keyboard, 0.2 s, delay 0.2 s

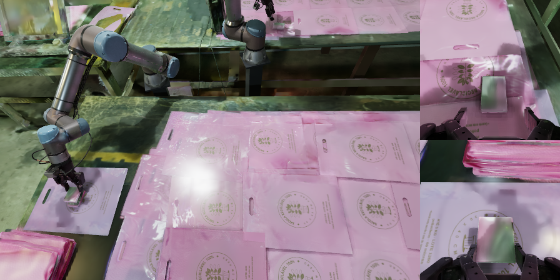R -742 1002 452, -3 91 -41, -100 0 8, 61. L 341 975 1674, 41 91 -10, -24 0 -97, 87. Camera 1051, -9 82 56, 99 10 0

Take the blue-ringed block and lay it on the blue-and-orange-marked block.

R> x40
